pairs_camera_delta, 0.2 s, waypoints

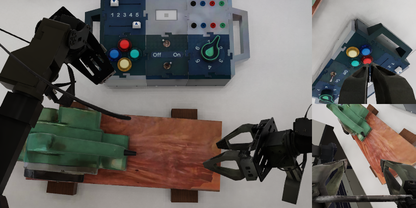R 115 95 692, -80 19 57, 46 -41 79, 69. L -124 -108 743, 10 -2 99, -60 -80 5, 0. Camera 907, 0 -17 -98

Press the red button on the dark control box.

R: position x=+41 y=+3 z=+14 rotation rx=-7.1 ry=-2.6 rz=+7.5 grip=+1 | L: position x=+27 y=-23 z=+12 rotation rx=+2.2 ry=+0.5 rz=-5.0
